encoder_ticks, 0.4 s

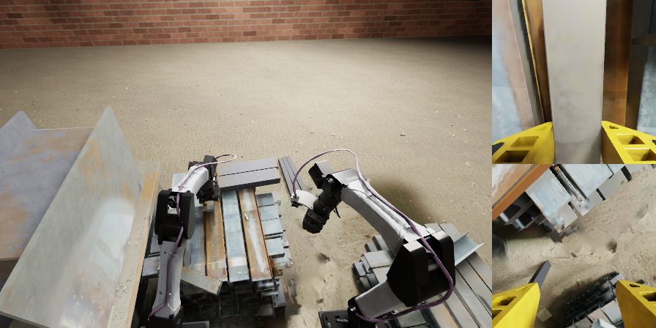R joints 14 88 76 -70 -8 -43, 282 -185 164, 10 17 -98, 85 -53 -1, 59. L joints -11 138 116 -61 -2 -14, 485 187 25, 12 1 -99, 5 -100 0, 32. Camera -110 63 858, 70 -4 -71, -7 -100 -1
2210,3052,2917,1250,1955,1560,59,1917,3622,3364,1357,2027,1888,32

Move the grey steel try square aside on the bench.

2210,3052,2917,1250,1955,1560,59,1920,3625,3350,1400,2026,1891,0
